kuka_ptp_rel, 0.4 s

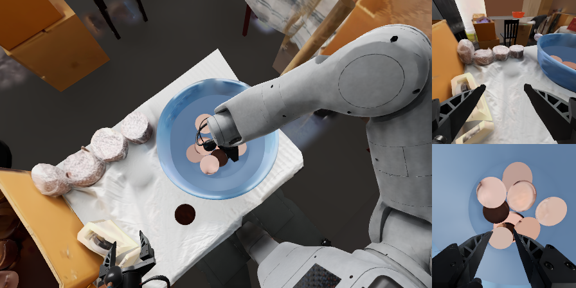R joints -151 78 114 -100 99 33 14, 391 -131 77, 1 -4 -100, 95 -32 2, 49. L joints 119 -82 -125 -134 7 48 -55, 354 296 168, 77 -24 -59, -29 -96 1, 82. Camera 268 23 831, 20 -17 -97, -65 -76 0

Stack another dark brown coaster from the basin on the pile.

R: PTP_REL {A1 -6.94, A2 7.35, A3 4.98, A4 4.38, A5 21.14, A6 7.57, A7 -18.51}
R: GRIP(82.2)
